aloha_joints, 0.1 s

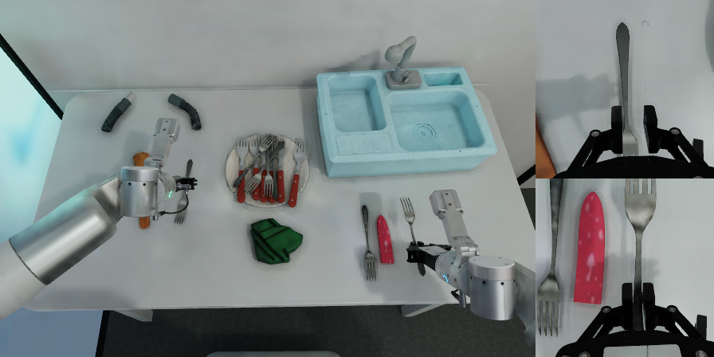R joints 69 85 -90 -125 111 31 -41, 387 -306 67, 51 5 -86, 10 -99 1, 8. L joints -73 50 84 -97 -121 34 54, 534 219 72, 53 -3 -85, -5 -100 0, 17. Camera 145 8 851, 45 1 -89, 2 -100 0
[-1.266, 0.878, 1.466, -1.694, -2.113, 0.601, 0.942, 0.24, 1.198, 1.486, -1.577, -2.190, 1.935, 0.533, -0.720, 0.12]

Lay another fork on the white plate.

[-1.262, 0.895, 1.464, -1.704, -2.111, 0.594, 0.937, 0.25, 1.201, 1.471, -1.574, -2.196, 1.943, 0.521, -0.738, 0.00]
